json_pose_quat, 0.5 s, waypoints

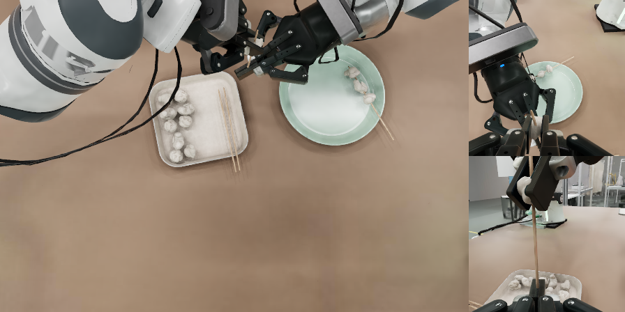R 278 -54 99, -46 86 -21, 88 47 0, 3. L 282 -60 199, -3 -69 -72, -100 5 0, 12. Camera 1 -1 858, 19 -5 -98, 0 -100 5
{"right": {"position": [0.278, -0.054, 0.099], "rotation": [0.540, -0.398, -0.667, -0.323], "gripper": 0.003}, "left": {"position": [0.282, -0.060, 0.199], "rotation": [0.268, 0.639, -0.673, 0.258], "gripper": 0.012}}

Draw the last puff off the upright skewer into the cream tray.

{"right": {"position": [0.275, -0.053, 0.096], "rotation": [0.539, -0.398, -0.669, -0.320], "gripper": 0.000}, "left": {"position": [0.244, -0.015, 0.257], "rotation": [0.271, 0.635, -0.676, 0.258], "gripper": 0.002}}
